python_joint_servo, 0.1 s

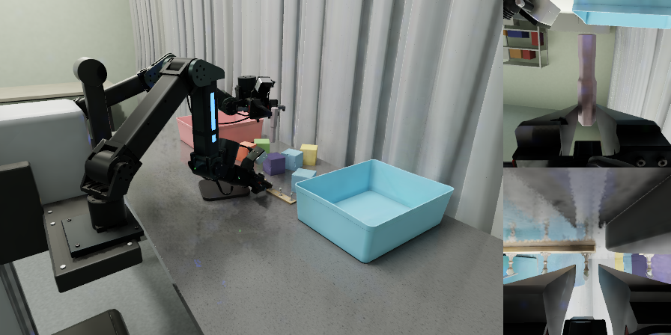R joints 25 145 56 60 26 13, 478 -108 28, 88 -6 -46, 7 100 0, 24. L joints -17 158 121 40 81 -7, 514 -87 243, -15 -99 1, 99 -15 -7, 22. Camera -80 -836 470, 52 76 -39, 82 -57 -1
right.servo_j([0.433, 2.526, 0.979, 1.042, 0.446, 0.226])
right.gripper.move(0.024)
left.servo_j([-0.300, 2.758, 2.117, 0.702, 1.410, -0.121])
left.gripper.move(0.022)

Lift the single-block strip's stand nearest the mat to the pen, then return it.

right.servo_j([0.423, 2.548, 1.009, 1.036, 0.436, 0.220])
right.gripper.move(0.023)
left.servo_j([-0.301, 2.754, 2.116, 0.703, 1.426, -0.115])
left.gripper.move(0.000)
